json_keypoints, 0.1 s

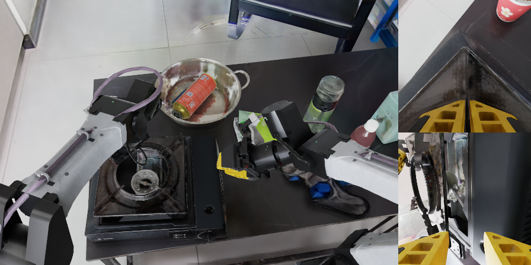R 249 -59 154, 20 77 -60, -8 -60 -80, 29. L 351 185 153, 38 31 -87, 59 -80 -2, 2. Camera -88 66 826, 55 -10 -83, -18 -98 0
{"right": {"points": [224.9, -152.3, 225.6, 251.3, -44.7, 173.4, 247.5, -74.0, 134.1]}, "left": {"points": [305.3, 148.2, 257.1, 358.0, 175.9, 152.3, 344.7, 193.8, 152.7]}}

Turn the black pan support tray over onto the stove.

{"right": {"points": [226.2, -155.4, 240.3, 254.0, -46.2, 192.2, 250.2, -74.5, 151.5]}, "left": {"points": [305.5, 148.2, 257.2, 357.5, 176.7, 152.4, 345.6, 192.8, 152.8]}}
